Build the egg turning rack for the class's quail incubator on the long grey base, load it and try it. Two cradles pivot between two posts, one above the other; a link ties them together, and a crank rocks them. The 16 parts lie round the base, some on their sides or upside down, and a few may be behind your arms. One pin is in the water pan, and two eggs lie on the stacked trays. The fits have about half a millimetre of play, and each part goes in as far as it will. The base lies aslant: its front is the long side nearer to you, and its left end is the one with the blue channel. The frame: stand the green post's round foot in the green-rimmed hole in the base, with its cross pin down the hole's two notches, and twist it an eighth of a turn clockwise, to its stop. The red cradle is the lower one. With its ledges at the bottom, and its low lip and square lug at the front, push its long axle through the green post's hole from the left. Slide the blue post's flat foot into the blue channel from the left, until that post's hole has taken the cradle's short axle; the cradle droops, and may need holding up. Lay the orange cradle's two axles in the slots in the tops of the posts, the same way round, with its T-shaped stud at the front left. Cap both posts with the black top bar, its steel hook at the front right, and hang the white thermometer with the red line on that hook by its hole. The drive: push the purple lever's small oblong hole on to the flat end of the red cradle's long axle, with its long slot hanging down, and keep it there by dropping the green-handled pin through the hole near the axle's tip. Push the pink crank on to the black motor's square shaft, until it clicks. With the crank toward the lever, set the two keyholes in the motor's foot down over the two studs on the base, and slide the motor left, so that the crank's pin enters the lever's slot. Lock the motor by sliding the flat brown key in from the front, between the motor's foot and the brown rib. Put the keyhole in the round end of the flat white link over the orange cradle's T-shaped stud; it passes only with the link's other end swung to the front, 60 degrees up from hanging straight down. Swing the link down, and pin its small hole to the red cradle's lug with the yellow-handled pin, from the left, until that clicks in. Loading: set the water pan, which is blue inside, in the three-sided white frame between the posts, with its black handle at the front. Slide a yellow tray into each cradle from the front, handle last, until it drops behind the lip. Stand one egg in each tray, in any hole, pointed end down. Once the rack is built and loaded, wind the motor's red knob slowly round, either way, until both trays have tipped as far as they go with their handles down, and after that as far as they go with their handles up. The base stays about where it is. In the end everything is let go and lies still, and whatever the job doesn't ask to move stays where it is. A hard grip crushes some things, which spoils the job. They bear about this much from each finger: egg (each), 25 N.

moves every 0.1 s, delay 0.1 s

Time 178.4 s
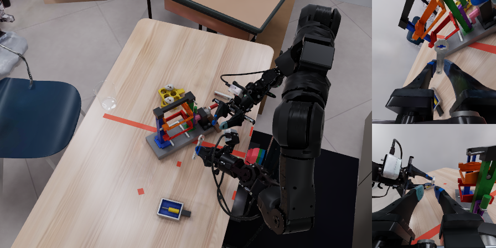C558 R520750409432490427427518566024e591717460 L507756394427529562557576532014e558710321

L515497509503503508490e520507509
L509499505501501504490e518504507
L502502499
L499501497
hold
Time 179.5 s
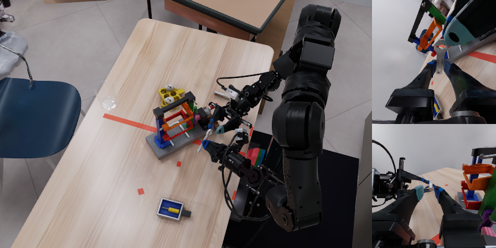C558 R516748402433490426426518565024e589719457 L511754397427518566549581533014e564712324

R496501499501501500476
R499501501500500500491
R500501501500500500495
R500501501501500500495
R500501501501500500495
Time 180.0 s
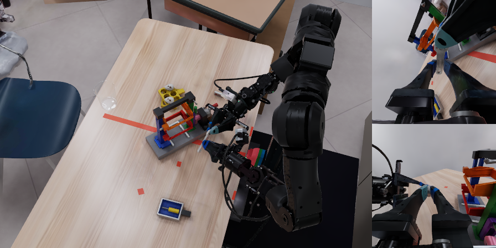C558 R515748402432490427427517566006e588720456 L511755397427518566549581533014e564711324

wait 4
L500500500500500500514
L500499500500500500514
L507497494500500500510
L514495487e520491494
L517496486e525489495
L516497487
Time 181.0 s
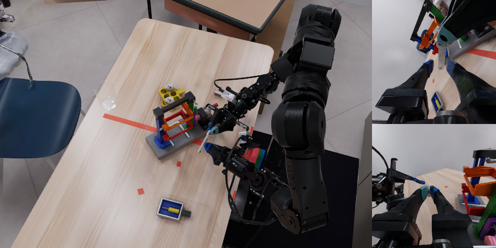C558 R515748402432490427427517566006e588719457 L515753392427518566548581532027e568709322

R503498505503496503495 L510498495
R506497509506492506495 L504499499
R510495519511485511495 Le515501507
R514493524514479514495e482481534 Le518501508
R513492527515479514495e480479534
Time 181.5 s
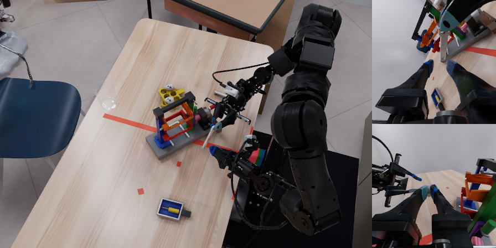C558 R518746406446491416416501554006e585717462 L517753391427517566549581532027e573707322

R513494524514480513495
R509495516510486509495
R505497512507491506495 Le514501508
R504499505503495503495 L496497501500501498500e513499506
R501499502 L494495501499501495500
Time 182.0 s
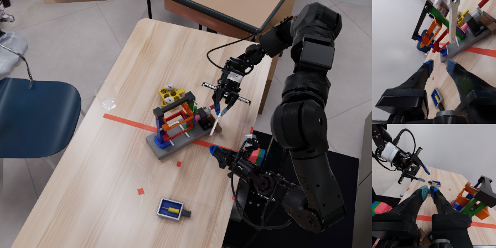C558 R523744415471501404407476528006e579709473 L517753391427518566549581532027e575707323

L492488505494508488500
Re495495504 L493485509490513481500
Re495495504 L496481513490516479500
L500482515490518478500
L502483515489519477500
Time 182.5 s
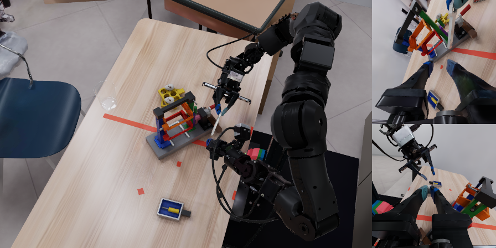C558 R524744415472501404406477527006e578708474 L517749396458553573581558505027e566705318

L504484516489519477500
L503486518491516481496
L502489520493513484500
L503493518497509490500e460501509
L498498510498505498500e475498505
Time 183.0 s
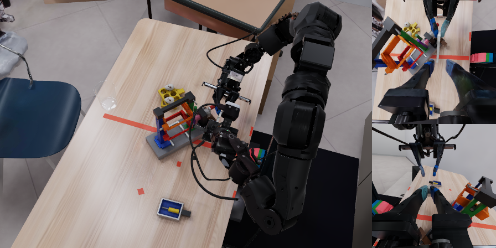C558 R524744415472501404407477527006e578708474 L521744404499573568594525475023e549709322

L499500506
L498498503
L499498502
L499498502
L499498502
L499498502
L499498502
L499499502
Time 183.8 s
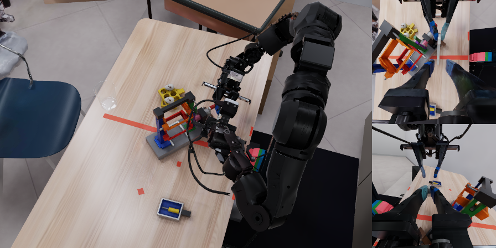C558 R524744415472501404407477527006e577708474 L521744405501574567593523473023e544709323

hold
hold
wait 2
L500506507501500500500
L499513514502500499500
L501516516
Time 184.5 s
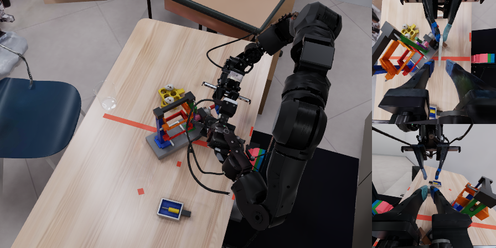C558 R524744415472501404407477527006e577708474 L520746407501573569593524474023e544710324

L501516514e488502508
L501509508500500500477e488497502
L499504501499500501477
L498501498500500501491
L499501498
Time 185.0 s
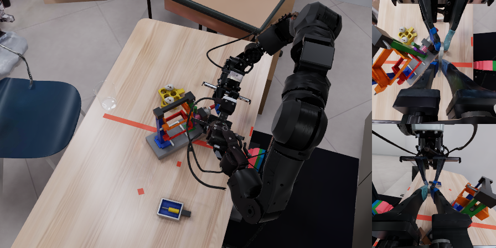C558 R523744415472501404407476527006e577708474 L521750412502571570594524474006e542712328

L499501498
L499501498
L499501498
hold
hold
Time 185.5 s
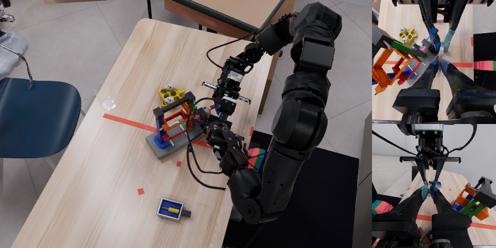C558 R523744415472501404407476527006e577708474 L521750412502571570594524474006e541712327

hold
R500501500500500500514
R500501499500500500514
R503500511500500500510
R506500522 L501499502e487492497
R518497528501502500500 L501499502e484490496
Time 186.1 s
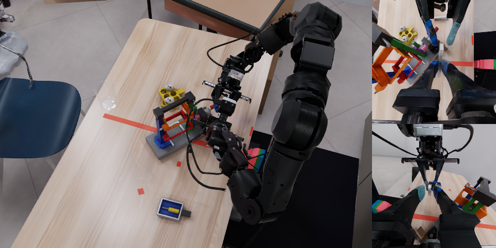C558 R524743418472500404407477527018e579707475 L521750411501572570594524474006e541711327

R529493526501503501500
R532492514500503500500 L493500495500497499496
R526492503500503500500 L486502489499494499496
R514494497 L467500481497487499495e487483489
R505497497 L453496477496482499496e484481490
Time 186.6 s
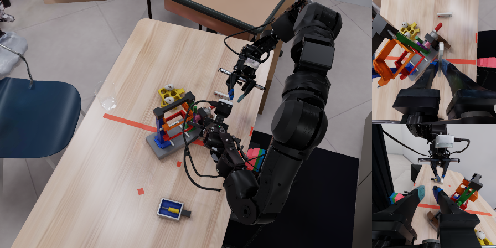C558 R536741427468503405408475531018e587699480 L517751409498573569595522479006e538708325

R500499498 L438490474494477501496
L437487474494475498496
L436485473495472496496
L437485472495469493496
L447494481497468488496
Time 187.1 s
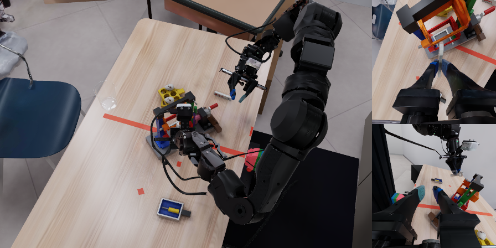C558 R537741426468502405408475531018e588699481 L488746396477580556597515518006e531704325

L456502491499467485496
L480518504499478489496
L498527515499489495496
L511521515498497497496
L513509510
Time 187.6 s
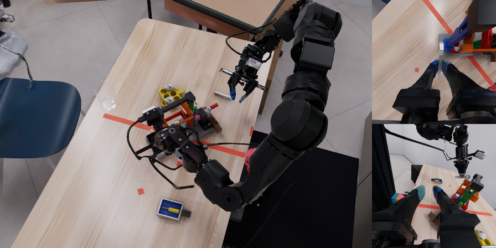C558 R537741426467502405408475531018e588699481 L477753397474585545585499552006e526708334

L505500504
L501498503
hold
hold
hold
hold
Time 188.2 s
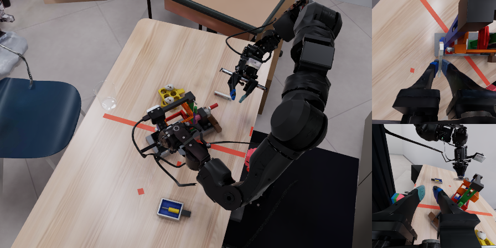C558 R537741426467502405408475531018e588699481 L478753398473586544585499553006e527709335

L498498499
L498499499
hold
hold
hold
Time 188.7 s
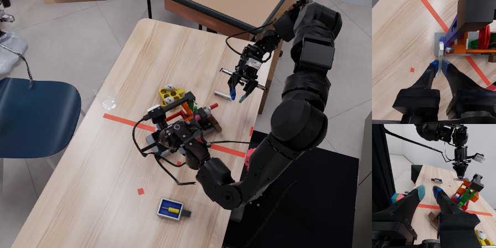C558 R537741426467502405408475531018e588699481 L478753398473586543585500553006e527708334

L501499500502499502495
L503497501503498503496
L504499500
hold
hold
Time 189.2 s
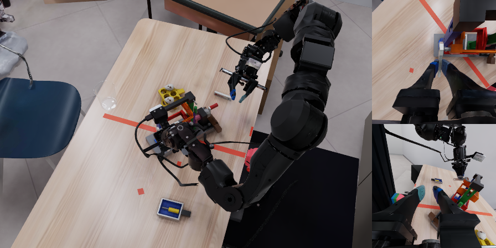C558 R537741426467502405408475531018e588699481 L479752398470584545584501554006e528708333

hold
hold
L502500502
L505500504
L507501505
L508501505
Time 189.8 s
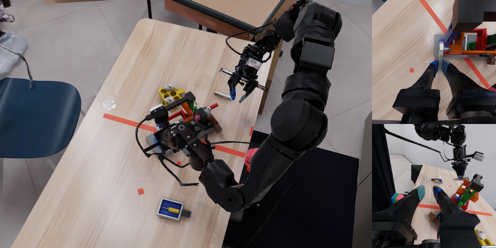C558 R537741426467502405408475531018e588699481 L479751399469584545584502555006e528709333

L508501506
L508501507
L507501505
L505501504
L503501503
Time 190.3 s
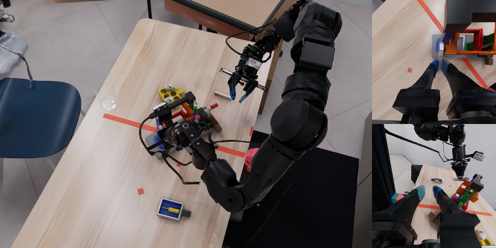C558 R537741426467502405408475531018e588699481 L481751400469584545583502555006e529709333

L503501502
L503501502
L502501502
L502500502
hold
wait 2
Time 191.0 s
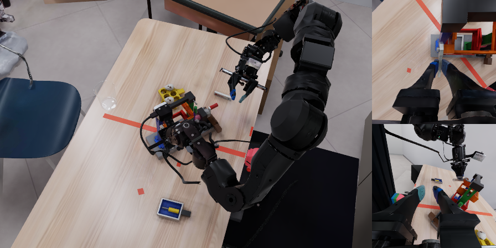C558 R537741426467502405408475531018e588699481 L482752400469584545584501555006e529709333

L498501500503500504495
L496501499505500510495
L497503498508500510495
L498504499511501508495
L498504498512501508495
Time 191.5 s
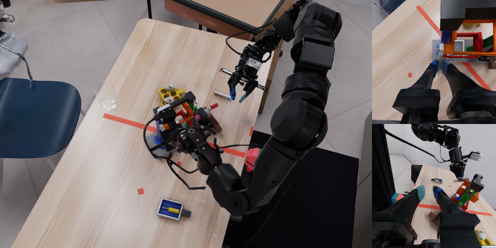C558 R537741426467502405408475531018e588699481 L481752401460575553584506554006e532710331

L498504499512501508496
L499504500511501507495
L499504500511501507496
L499504500511501507496
L498504500511500506495
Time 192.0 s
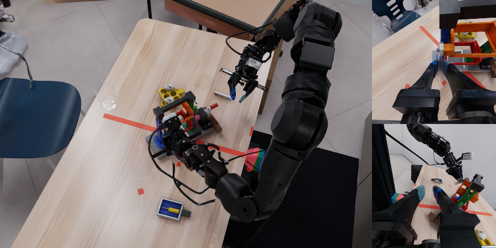C558 R537741426467502405408475531018e588699481 L481753403452555569584506554006e538711328

L499504501512500506495
L499504501511501507495
L499505501511501507495
L499504501511501506495
L499505501510500506495
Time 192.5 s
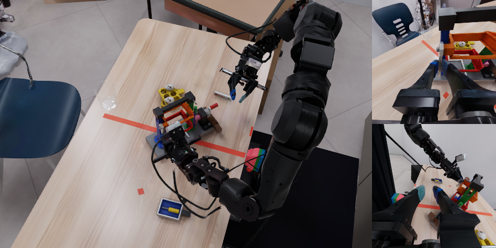C558 R537741426467502405408475531018e588699481 L479753404447531579584506554006e540714330

L498504501510500507495
L498503502511501506495
L497503501510501506495
L497503501509500506496
L497503502509500506496
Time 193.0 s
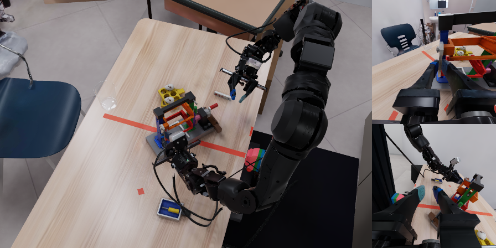C558 R537741426467502405408475531018e588699481 L479754405446508584584505554006e540717337

L498502501508501505495
L498502500506501504495
L498502500
L498502500
hold
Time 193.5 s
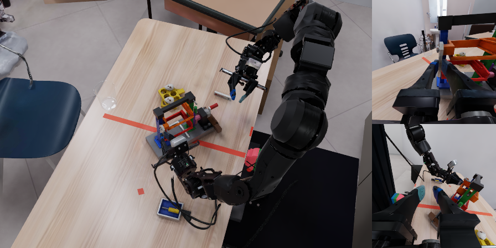C558 R537741426467502405408475531018e588699481 L478754406446495584584505554006e538719343

hold
hold
L500499500500500500514
L500500500500500500510
L500500499500500500506
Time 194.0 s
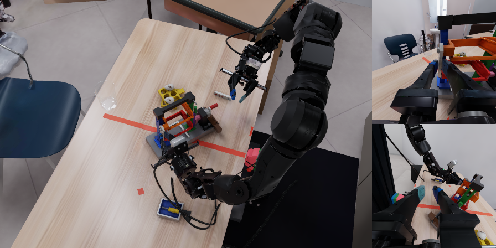C558 R537741426467502405408475531018e588699481 L478754406446495584584505554015e538719344

hold
hold
hold
L504500490
L509500481500499500500
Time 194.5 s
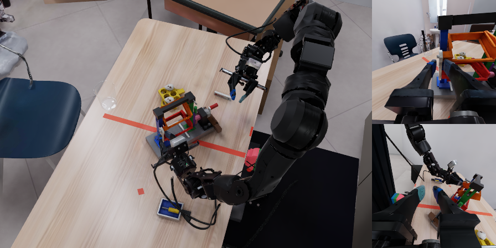C558 R537741426467502405408475531018e588699481 L479754405447495584584505554015e538719342

L514511470494495492500
L516519465489491485500
L515519466486489479500
L510516468484487475500
L507512469483486474500
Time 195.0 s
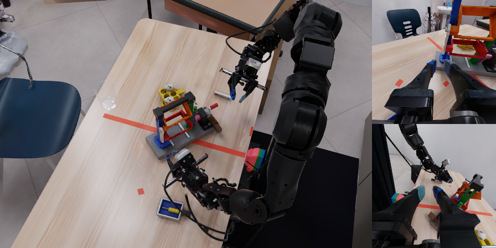C558 R537741426467502405408475531018e588699481 L484763390438524574576495565015e547715329

L507512469482486474500
L506512469482486473500
L504512468481485472500
L503513465480485472500
L502512464480484472500e486502505
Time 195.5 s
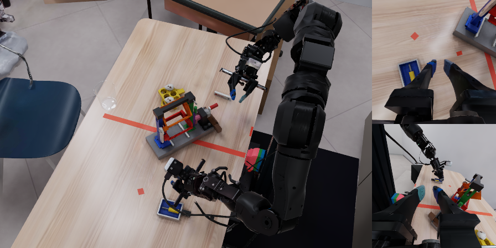C558 R537741426467502405408475531018e588699481 L489774370453581534546490588015e548708321

L500512464482485474500e484504509
L499511468485486477500
L499509473489490484500
L499507480494494491500
L501505489497497495500
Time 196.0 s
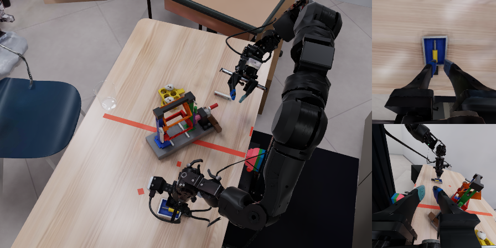C558 R537741426467502405408475531018e588699481 L489778354481598505526500597015e541708324

L501502497
hold
L501501501
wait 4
L499508501
L498516502500499501500
L497518501
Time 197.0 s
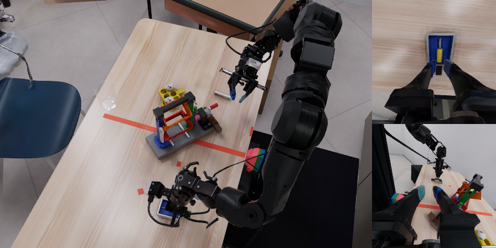C558 R537741426467502405408475531018e588699481 L489782354483598504524500597015e539709325

L497517500
L497510498500500500485
L499504499500500500485
L500501498499500501490
L500501499499500500490
